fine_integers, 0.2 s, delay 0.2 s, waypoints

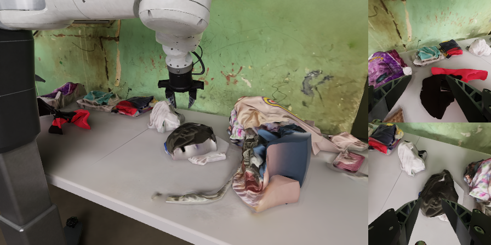R 384 -308 173, 39 15 -91, 35 -94 -1, 43. L 355 411 199, 76 -28 -58, -35 -94 -2, 80. Camera -315 -665 442, 82 41 -39, 45 -89 0
38381,-30755,17253,-29423,-5218,-6417,4333,35508,41139,19883,26231,-4886,13545,7960

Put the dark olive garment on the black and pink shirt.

39213,-30655,15594,-29234,-7022,-6618,4386,35508,41139,19883,26231,-4886,13545,7960
